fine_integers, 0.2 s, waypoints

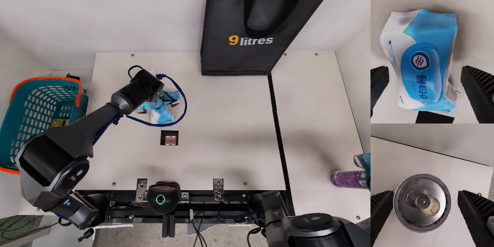R 82 -578 267, 13 -50 -85, -97 -26 0, 87. L 354 77 185, 16 4 -99, 24 -97 0, 94. Camera 92 -33 827, 29 1 -96, 0 -100 -1
8165,-57792,26683,21744,-16700,6100,8678,35401,7726,18525,-30843,-3780,-2538,9445

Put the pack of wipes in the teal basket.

8360,-58104,25750,21801,-16588,6149,7948,35800,8115,17554,-30814,-3979,-2684,9475
